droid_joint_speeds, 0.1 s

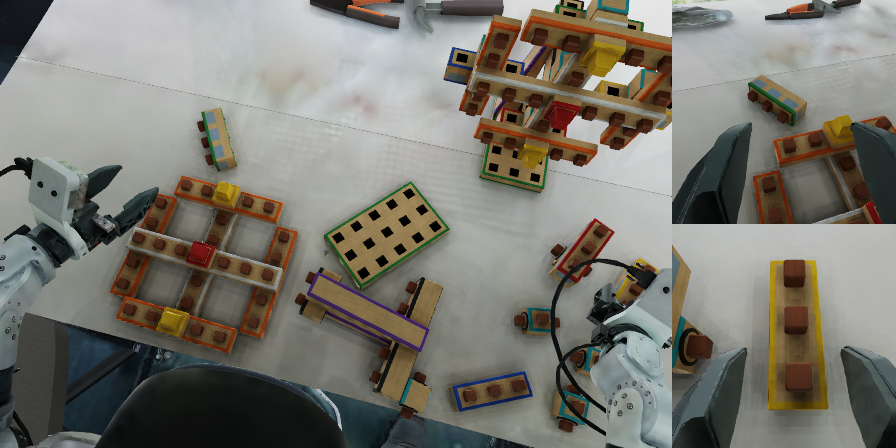R joints -14 -52 -8 7 69 42 -28, 331 -375 40, 68 -34 -65, -44 -90 0, 55. L joints 6 52 36 -22 -49 42 -28, 300 276 144, 90 -30 -31, -31 -95 1, 56. Camera 90 -33 687, 37 9 -92, 24 -97 0

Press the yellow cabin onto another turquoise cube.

[-0.19, 0.03, 0.14, 0.34, -0.17, -0.11, 0.20, 0.32, 0.00, 0.00, 0.00, 0.00, 0.00, 0.00, 0.00, 0.33]
